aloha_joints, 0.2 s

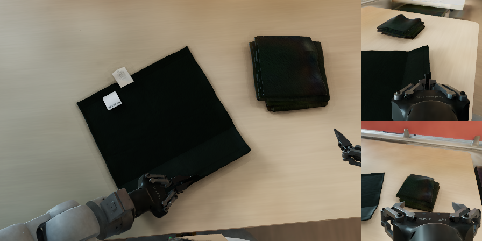R joints -121 73 71 135 19 -31 -37, 298 -350 180, 79 19 -58, 24 -97 1, 102. L joints 73 -31 28 -122 -24 14 1, 229 -12 44, 33 -75 -57, -91 -40 0, 8. Camera 91 17 1017, 27 -2 -96, -9 -100 0
[1.273, -0.548, 0.487, -2.124, -0.414, 0.244, 0.014, 0.08, -2.111, 1.282, 1.247, 2.351, 0.335, -0.549, -0.643, 1.00]

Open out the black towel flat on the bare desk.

[1.279, -0.559, 0.496, -2.108, -0.404, 0.235, 0.008, 0.00, -2.111, 1.282, 1.247, 2.351, 0.335, -0.549, -0.643, 1.00]
